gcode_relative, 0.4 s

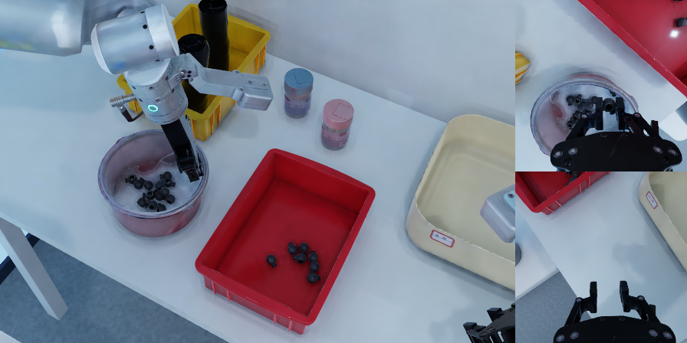R 393 -347 194, 24 40 -89, 86 -51 0, 27. L 453 87 123, 13 -13 -98, -74 -67 -1, 14. Camera 33 -265 853, 50 30 -81, 51 -86 0

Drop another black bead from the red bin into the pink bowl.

T2 G91 G1 X1.8 Y41.3 Z-66.2 A0.5 B0.5 C-1.6 S27.9
